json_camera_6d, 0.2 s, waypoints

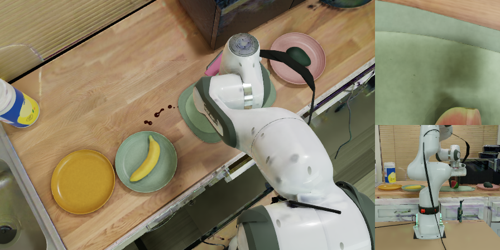R 133 -97 1025, 0 26 97, 65 -74 20, 60. Camera 991, 0 -25 -97
{"arm": {"position": [0.133, -0.097, 1.025], "rotation": [-0.763, -0.625, 0.163, 0.646, -0.737, 0.199], "gripper": 0.060}}

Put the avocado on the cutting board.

{"arm": {"position": [0.133, -0.098, 1.018], "rotation": [-0.762, -0.627, 0.161, 0.647, -0.736, 0.198], "gripper": 0.060}}
